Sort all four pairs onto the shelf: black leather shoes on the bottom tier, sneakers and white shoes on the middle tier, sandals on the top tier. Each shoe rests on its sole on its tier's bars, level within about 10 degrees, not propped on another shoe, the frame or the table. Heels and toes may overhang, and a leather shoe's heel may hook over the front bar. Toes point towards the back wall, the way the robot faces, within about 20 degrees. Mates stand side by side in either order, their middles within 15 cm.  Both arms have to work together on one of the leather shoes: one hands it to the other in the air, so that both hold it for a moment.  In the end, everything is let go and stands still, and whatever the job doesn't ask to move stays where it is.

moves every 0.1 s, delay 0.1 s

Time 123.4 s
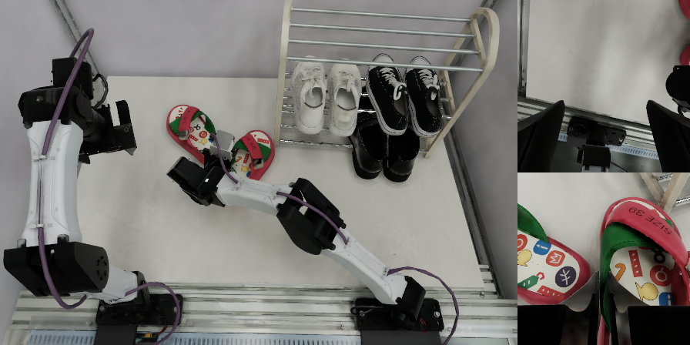C560 R480731393531525592594503467006 L416681360486590541597503526086

R497416468507493500494
R496430478507495502494
R499426474506493501494
R498420470506491502494
R499433473505492501494
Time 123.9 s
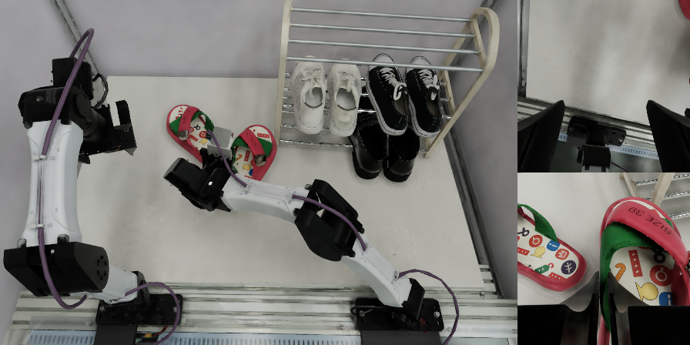C560 R480714385526523594597500474006 L416681360486590541597503526086

R496422469505490503494
R500418467505489504494
R507415463504487502494
R505431470503489502494
R510429472503489504494
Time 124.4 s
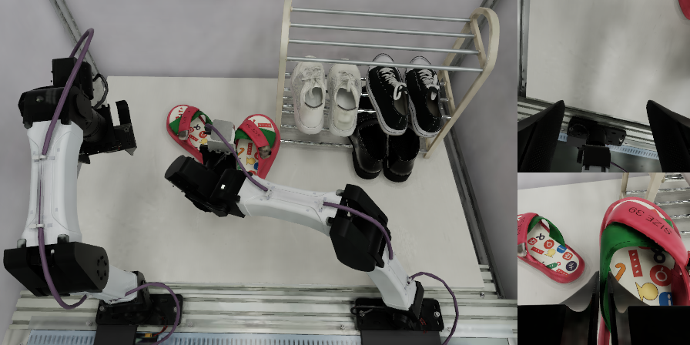C560 R483693375517520597599499483006 L416681360486590541597503526086

R515432472502489503494
R527433470501488501494
R534426468501487502494
R544425471501488502494
R550429475501489501494
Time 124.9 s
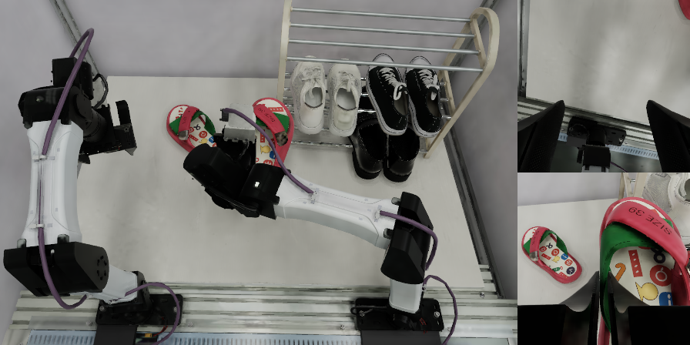C560 R492670368508518598600502492006 L416681360486590541597503526086

R552438477500490499494
R552447479499490497494
R549460485499491497494
R545468489499492497494
R541474491500492497494
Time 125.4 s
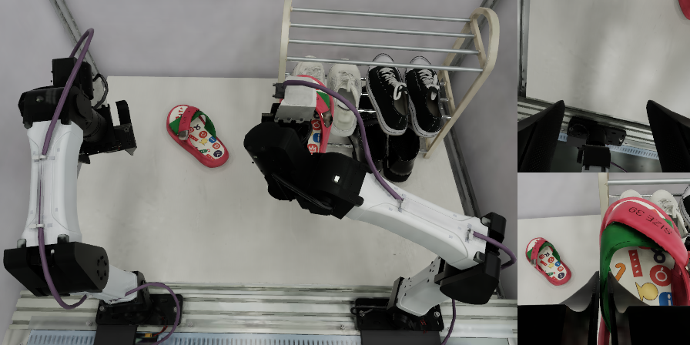C560 R513647362501517599600504498006 L416681360486590541597503526086

R527482492500492497494
R527487494500492498494
R529487496500493499494
R536487498501493499494
R529485497502493501494
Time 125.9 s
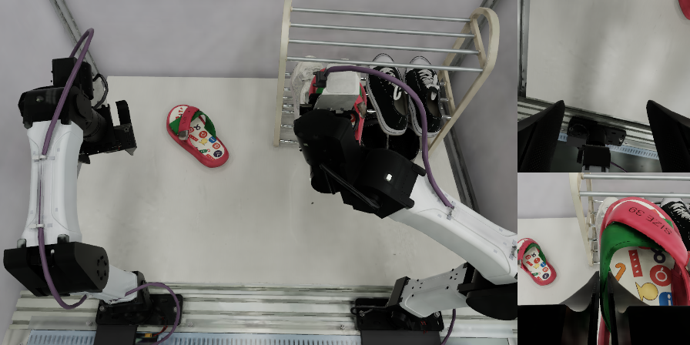C560 R528642362501518598600501499006 L416681360486590541597503526086

R529485497503493501494
R528485499503492502494
R532488502503492501494
R523487501503492502494
R519485499504491502494
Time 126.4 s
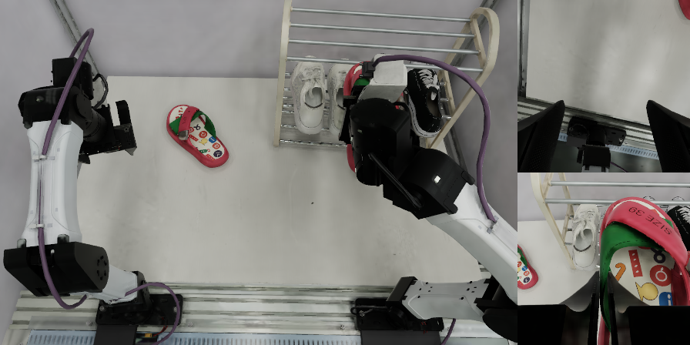C560 R545639364503519598600501497006 L416681360486590541597503526086

R514485499505490502494
R515488501504491501494
R514487501505491502494
R508485499505491502494
R499487498505490502494
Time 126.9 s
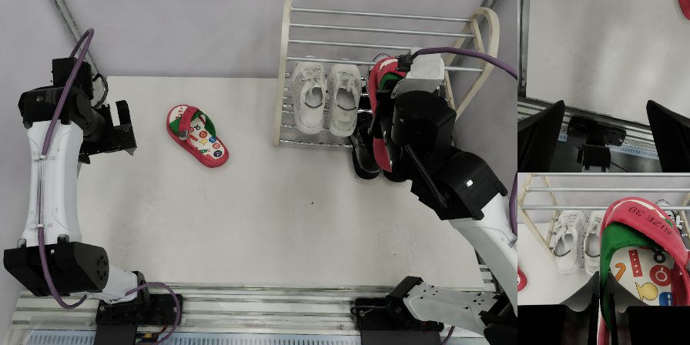C560 R557638366503519598600502497006 L416681360486590541597503526086

R496488498505490501494
R496488498505491501494
R499488498505492502494
R500486498506493502494
R499486497506493502494
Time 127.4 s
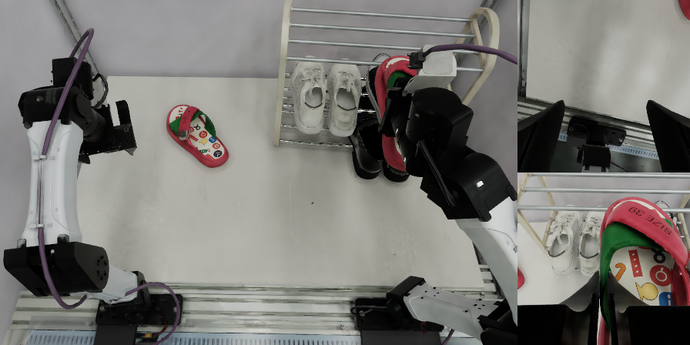C560 R560637367501519598600502499006 L416681360486590541597503526086

R499486497506493502494
R497486498506492501494
R495486498506493501494
R492486497506492501494
R491486497506493502494
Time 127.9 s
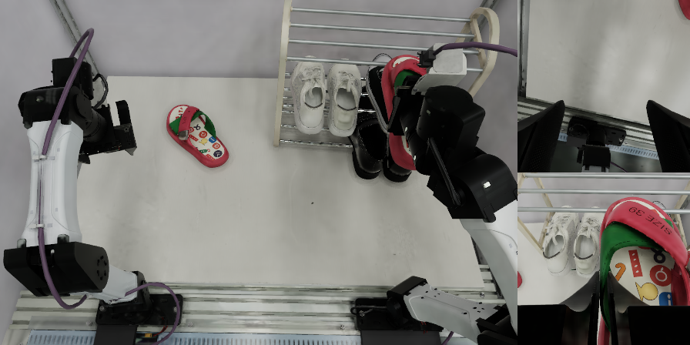C560 R563637367501519598600502499006 L416681360486590541597503526086

R491486497506493502494
R492485497507494502494
R492485497507494502494
R493485497507495502494
R494486499506496502494
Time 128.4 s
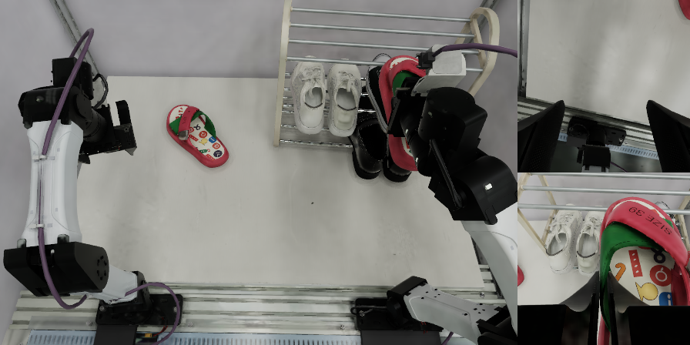C560 R562637366498519598600502502006 L416681360486590541597503526086

R495489501505497502494
R496494502503499501494
R497498502
hold
hold
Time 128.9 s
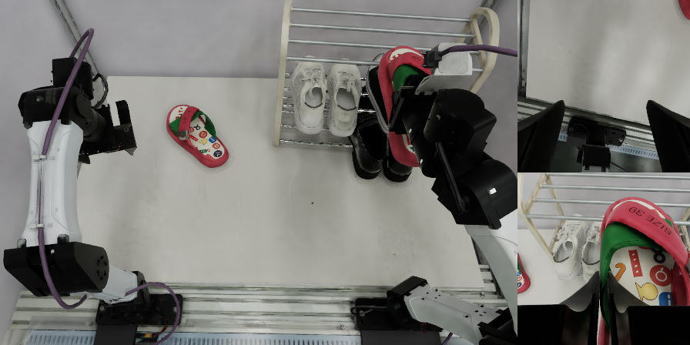C560 R562633366495513599600504504006 L416681360486590541597503526086

R499502500
R499502500
R500502500
R501502500
R501502500
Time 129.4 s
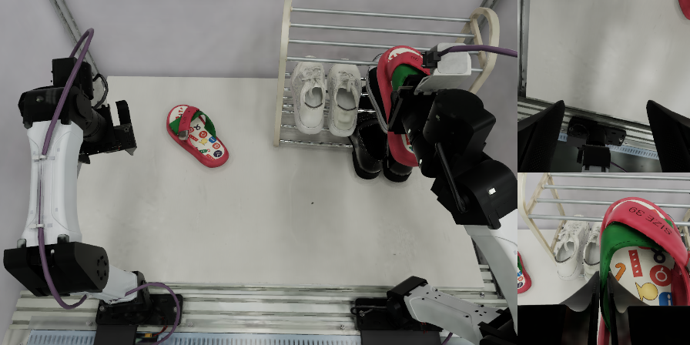C560 R561633366495513599600504505006 L416681360486590541597503526086

R501502500
R501502500
R501502500
R498495514502498501494
R494488527505494503494
R492486529506493504494
R496484535506494503494
R498483536505494502494
R503480533505495501494
R505482537505496501494
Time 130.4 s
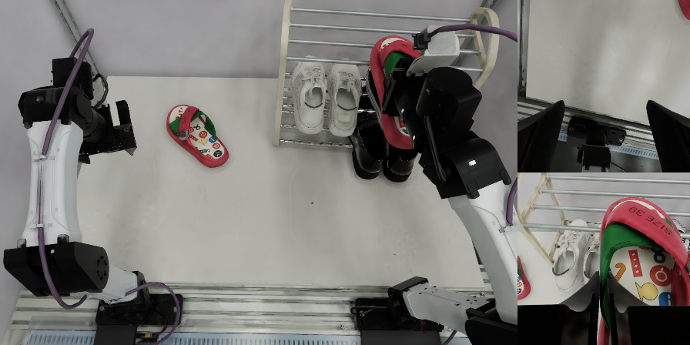C560 R561636379493515599600505507006 L416681360486590541597503526086

R505484537504496501494
R504483533504496501494
R505486535502497501494
R506489535501497500494
R506488531501497500494
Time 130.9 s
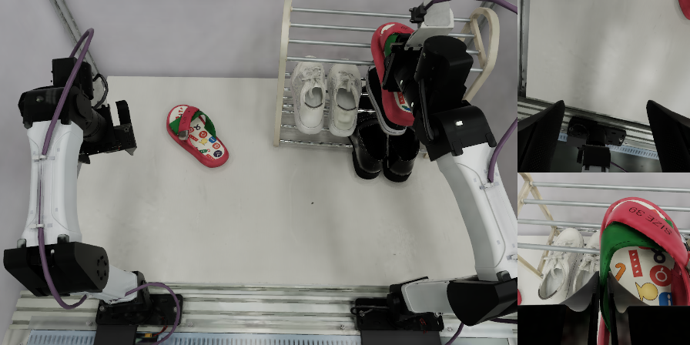C560 R564638394493519598600505506006 L416681360486590541597503526086

R509490533500498500494
R509490533
R509489531501498501494
R509492526501499501494
R508492520
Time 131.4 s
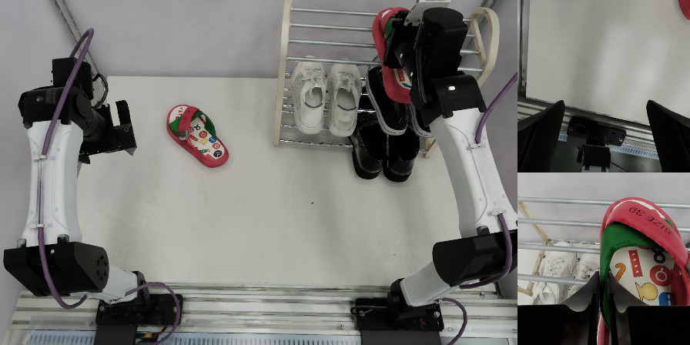C560 R567639409494522597600505505006 L416681360486590541597503526086

R507490515501499500494
R507488512
R506490509502500500494
R505494505501500500494
R505497503
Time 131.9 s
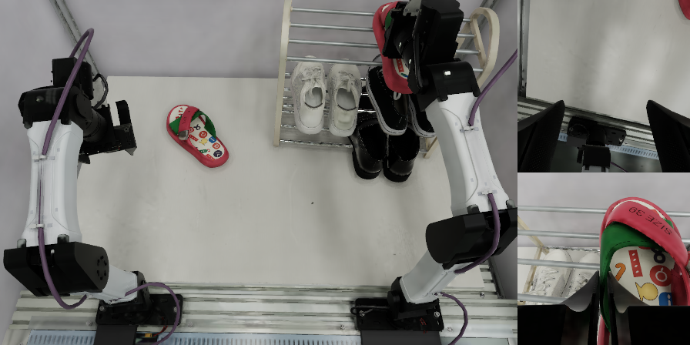C560 R568641416495523597600505504006 L416681360486590541597503526086

R505497503500499500494
R505498504
R505498504
R506497503
R505497502
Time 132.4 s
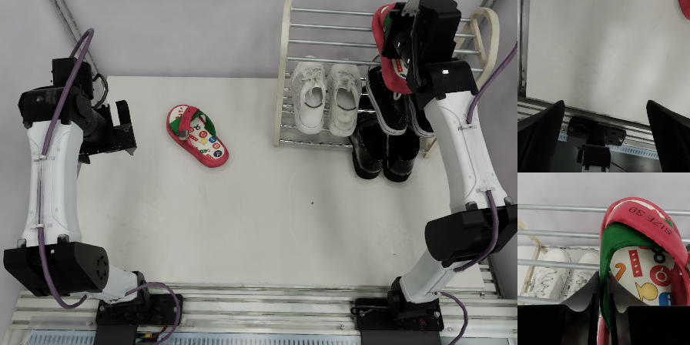C560 R568642417495524597600505504006 L416681360486590541597503526086

R505497502
R505497502
R505497502
R505497502
R503497502
R501497501
R500497500
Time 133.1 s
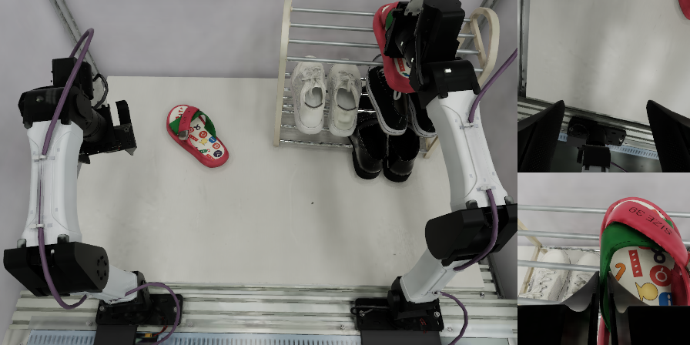C560 R569642418494524597600505505006 L416681360486590541597503526086

R500497498
R500497498
R500497498
R500497498
R500497498
R499498498
R499498499
R499498499
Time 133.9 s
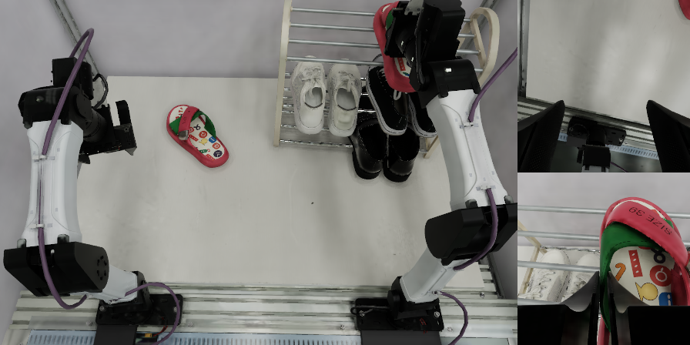C560 R569642418494524597600505505006 L416681360486590541597503526086

R499498499500501501522
R499498499500501501522
R500498499500501501520
R500504500
R500506500
R500506500
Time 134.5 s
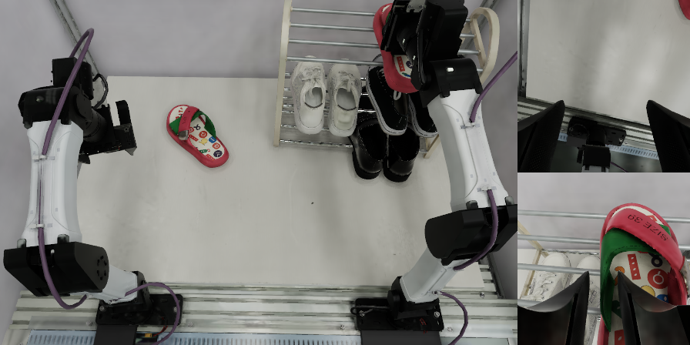C560 R569640418494522597600505505027 L416681360486590541597503526086

R500506500
R499500487498500500500
R497493474
R498489460
R498484450
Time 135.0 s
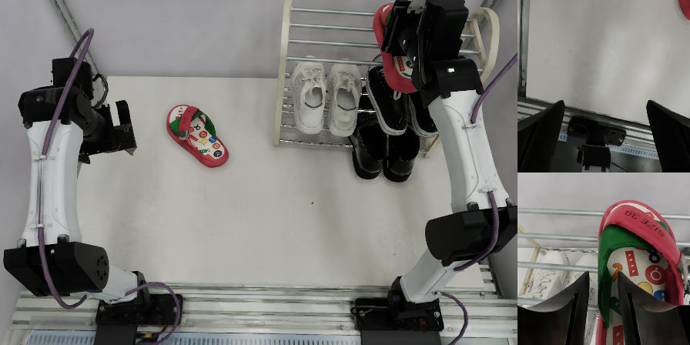C560 R570639416495523597600505504027 L416681360486590541597503526086

R497483445
R486496454499497500500
R474513464497495499500
R466526474496494498500
R463532485496494498500
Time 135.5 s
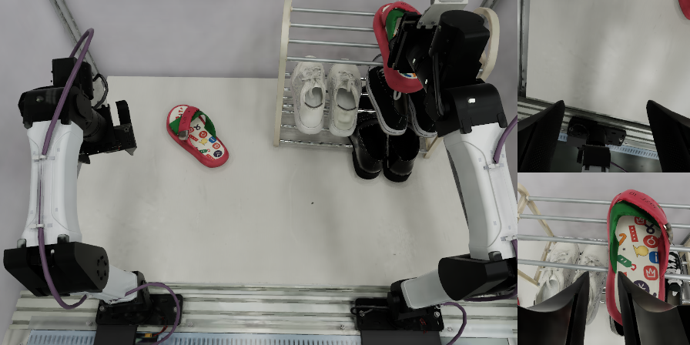C560 R566633397492521597600504508027 L416681360486590541597503526086

R463529492499496498500
R463523495502496498500
R474511498504498500500
R475508498505498500500
R473507497505498500500
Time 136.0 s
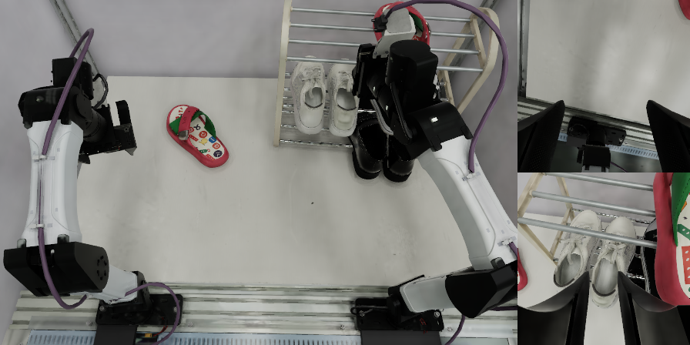C560 R551646393485527595599500516027 L416681360486590541597503526086

R465513495505496499500
R470511495504496500500
R473512497504497500500
R473511497504497500500
R465515495504496499500
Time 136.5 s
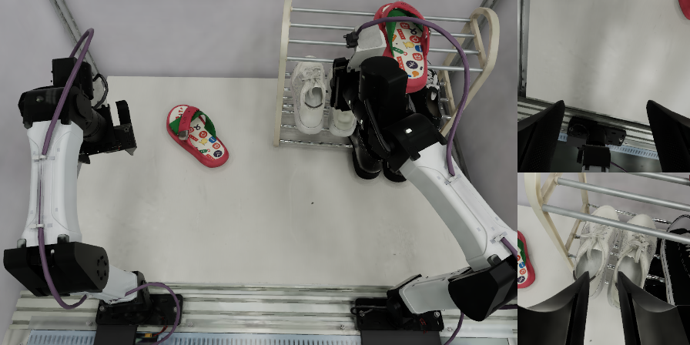C560 R540653391480525595598498521027 L416681360486590541597503526086

R471513496503496499500
R471515498503497499500
R470519500503497498500
R462526499502496497500
R467525500501496497500
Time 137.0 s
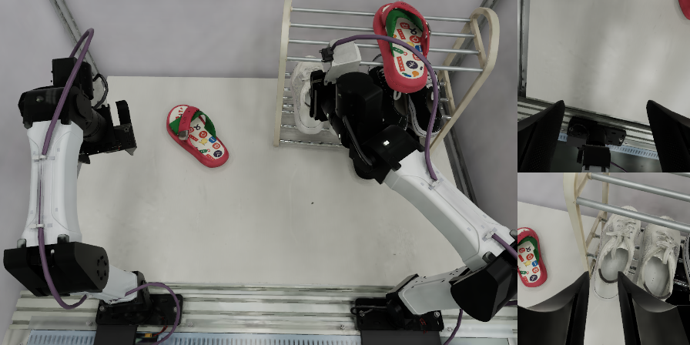C560 R528657388475522594596497526027 L416681360486590541597503526086

R469525502501497497500
R470525504502497497500
R463527502502495497500
R469525502501496497500
R471528505501496497500
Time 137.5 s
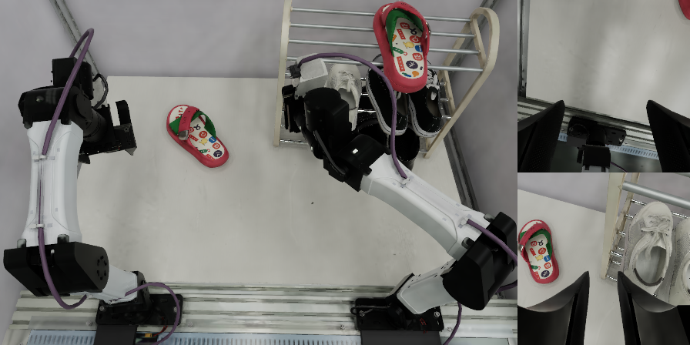C560 R515665387470522593595495532027 L416681360486590541597503526086

R471528508501496498500
R466532509501495498500
R472528507501495498500
R472531508500495498500
R473529511501494499500
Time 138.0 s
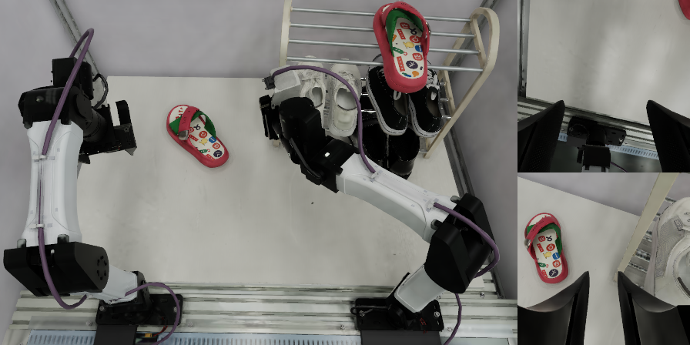C560 R505675390466523591593494536027 L416681360486590541597503526086

R467532515501493500500
R471528511500493499500
R471527512500493500500
R471522514501493501500
R467523519502492502500
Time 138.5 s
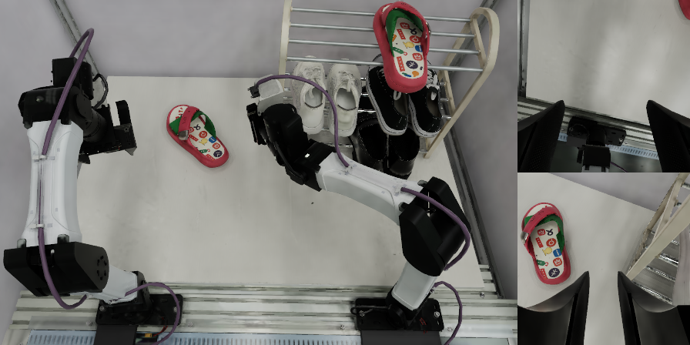C560 R498688395464526590592493539028 L416681360486590541597503526086

R473517516502493502500
R473519516502493502505
R471516516503492502505
R466518520503492503500
R472516515502493502500
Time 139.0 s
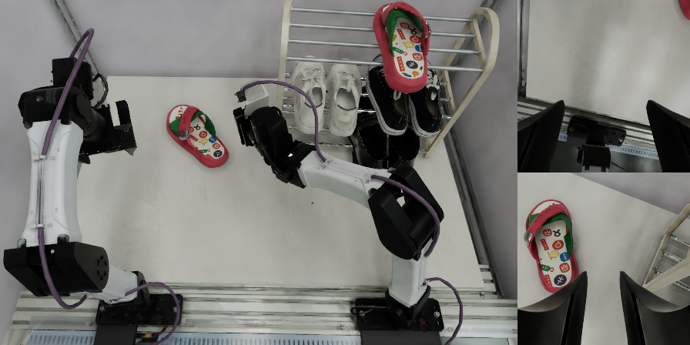C560 R489698401459526588590494544032 L416681360486590541597503526086

R473520515501493501500
R472520516502492501500
R467520520502492503500
R474518515502493502500
R477521514501493501500
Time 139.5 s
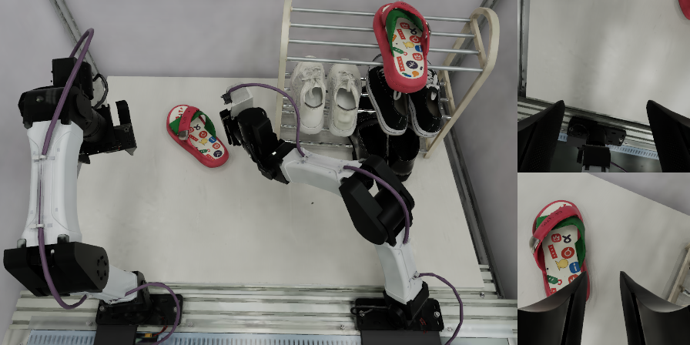C560 R480708407454527585587495549032 L416681360486590541597503526086

R479517513501493501500
R477512516502493502500
R480513514502494502500
R485514512501495501500
R488511510501496500500
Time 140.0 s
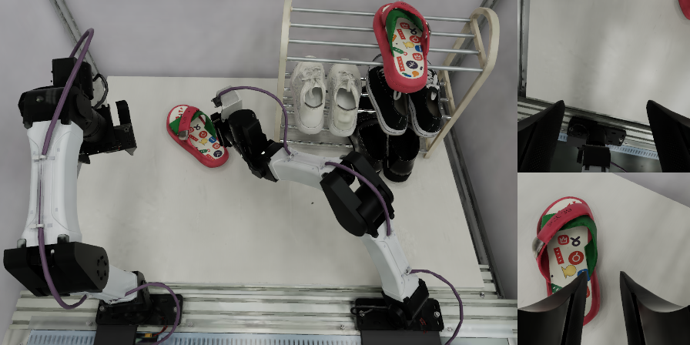C560 R473716411450527582585496553032 L416681360486590541597503526086

R489507510502496501500
R491506509502496501500
R492506508502496500500
R492508508501496500500
R492508508501497500500
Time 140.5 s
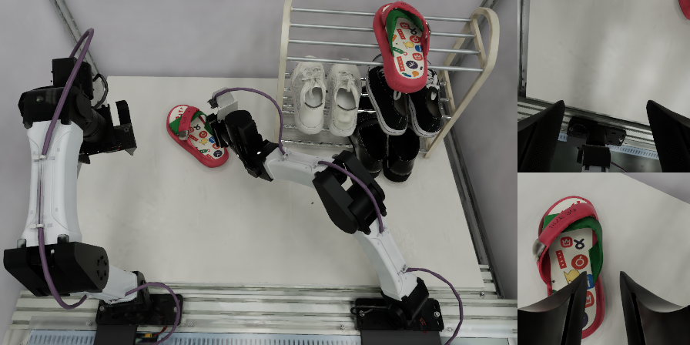C560 R470719412448527581584497555032 L416681360486590541597503526086

R493507507501497500500
R496506506501497500500
R498504504
R498502504
R498501504
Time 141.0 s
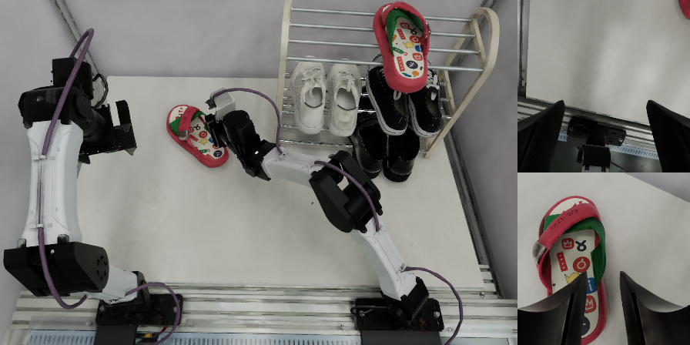C560 R468720413447527581583497555032 L416681360486590541597503526086

R498502504
R499502504
R499502503
hold
R498498500
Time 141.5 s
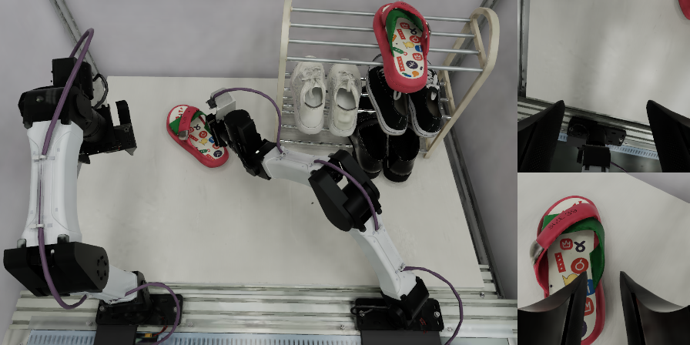C560 R468721415446526580582496557032 L416681360486590541597503526086

R499497500
R499498500
hold
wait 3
R495510507
R490519515
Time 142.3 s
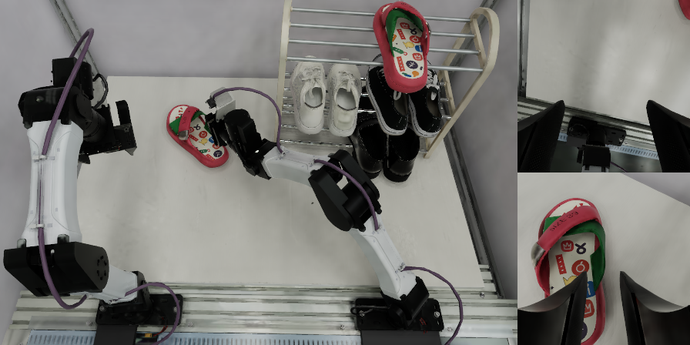C560 R468720415445525580582496557032 L416681360486590541597503526086

R486528522
R488536523
R492531520498501498500
R494523517498501497500
R496514513498501498500
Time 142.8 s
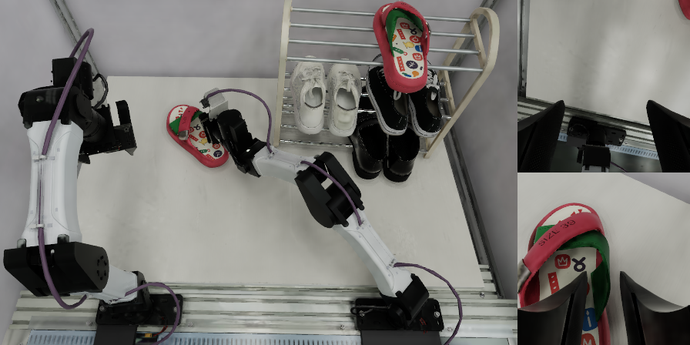C560 R462729423445523580582497557032 L416681360486590541597503526086

R497510510498501498500
R501511505497501497500
R503513502496501496500
R505513500496501496500
R505512500497501497500
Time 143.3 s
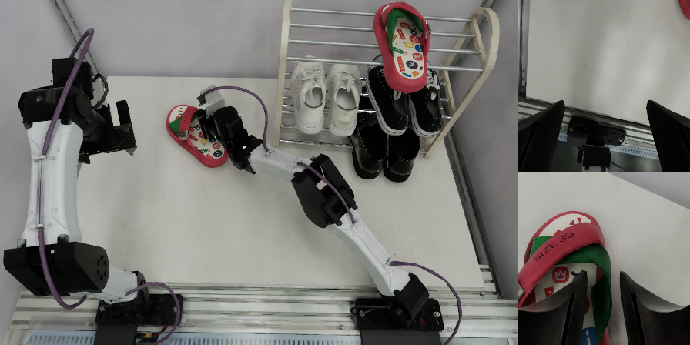C560 R459729426445522581582497557032 L416681360486590541597503526086

R505511500497501497500
R505511500497501497500
R505510500497501497468
R504508500498501498468
R502504500499500499480
